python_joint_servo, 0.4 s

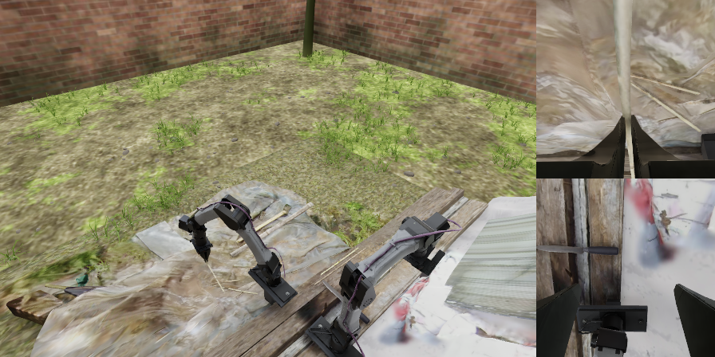R joints -12 86 110 -87 -5 -11, 275 -229 413, 45 0 -90, 0 -100 0, 87. L joints 111 123 81 -48 -3 32, -157 504 93, -5 -1 -100, 98 -18 -4, 5. Camera -523 -376 1310, 52 59 -62, 75 -66 0
right.servo_j([-0.207, 1.506, 1.915, -1.526, -0.088, -0.184])
right.gripper.move(0.087)
left.servo_j([1.944, 2.139, 1.419, -0.837, -0.046, 0.553])
left.gripper.move(0.005)

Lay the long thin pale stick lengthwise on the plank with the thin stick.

left.servo_j([1.613, 2.245, 1.570, -0.898, 0.013, 0.428])
left.gripper.move(0.000)
